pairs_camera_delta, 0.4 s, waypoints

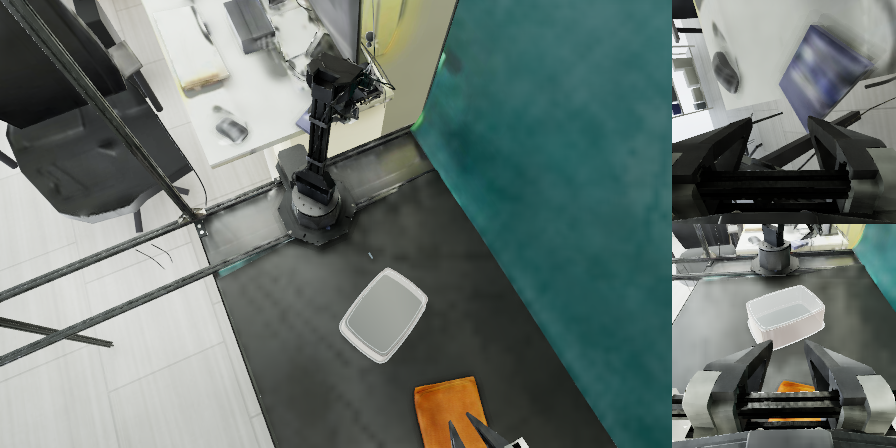R 231 367 730, -39 -71 58, 91 -37 16, 28. L -53 -333 1203, -76 15 64, 65 25 72, 53. Camera 1042, 0 -39 -92

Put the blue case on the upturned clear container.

R: position x=+0 y=+0 z=+0 rotation rx=+0.0 ry=+0.0 rz=+0.0 grip=+1 | L: position x=+8 y=+16 z=+18 rotation rx=-4.8 ry=-7.0 rz=+17.7
